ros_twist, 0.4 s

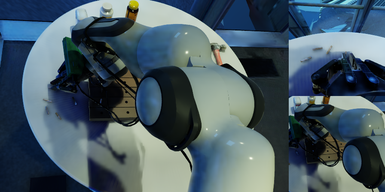R 601 297 15, -12 70 -70, 98 17 1, 18. Camera 105 192 850, 48 -22 -85, -6 -98 21

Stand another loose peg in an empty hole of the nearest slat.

twist: {linear: {x: -0.002, y: -0.001, z: 0.000}, angular: {x: 0.00, y: 0.01, z: 0.00}}
gripper: {position: 0.000}
